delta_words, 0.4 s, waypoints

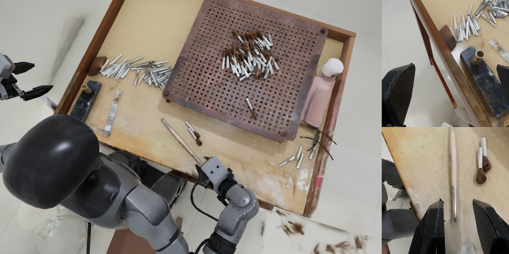R 42 710 56, -54 61 59, 74 1 67, 28. L -396 610 278, 60 57 56, 69 -1 -72, 80. Camera 749, 1 97 22, 100 -1 0

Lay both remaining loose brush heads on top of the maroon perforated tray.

R left 8 down 6 away 77 tipaway 2 cw 5 tipleft 2 open 5 L right 0
